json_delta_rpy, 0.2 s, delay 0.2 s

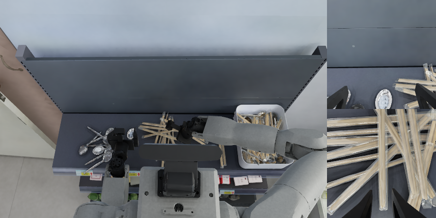R 461 -24 52, 12 36 -93, 95 -31 0, 25. L 455 232 151, 95 -2 -32, -2 -100 2, 89. Camera -48 19 1330, 46 3 -89, 2 -100 -2

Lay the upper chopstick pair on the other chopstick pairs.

{"right": {"position": {"x": -0.4, "y": 0.0, "z": -1.2}, "grip": 0.29}}
